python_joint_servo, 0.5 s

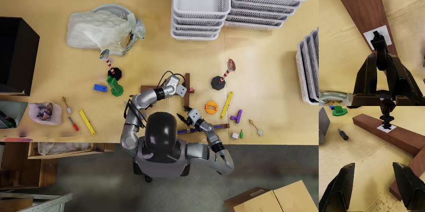R joints 4 -47 19 -20 31 1 29, 215 -84 64, 54 77 -34, 79 -60 -10, 49. L joints -103 11 -93 35 -5 45 -78, 329 12 79, 9 18 -98, -93 36 -2, 12. Camera -48 9 1340, 21 2 -98, 10 -100 0
right.servo_j([0.062, -0.820, 0.325, -0.353, 0.545, 0.026, 0.498])
right.gripper.move(0.049)
left.servo_j([-1.792, 0.200, -1.626, 0.602, -0.080, 0.779, -1.355])
left.gripper.move(0.012)

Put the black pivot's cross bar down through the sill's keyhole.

right.gripper.move(0.050)
left.servo_j([-1.773, 0.190, -1.632, 0.625, -0.076, 0.769, -1.342])
left.gripper.move(0.000)
